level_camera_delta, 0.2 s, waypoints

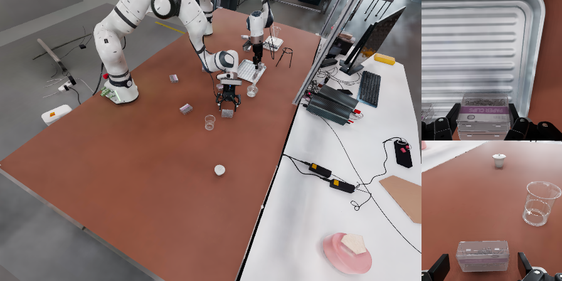R 159 825 828, -4 60 -80, -100 -1 4, 89. L 425 822 1335, 26 96 -14, 48 -1 87, 67. Camera 860, 6 81 59, 100 -7 0

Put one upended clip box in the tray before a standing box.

R500501497500500499460 L500500498498499499522
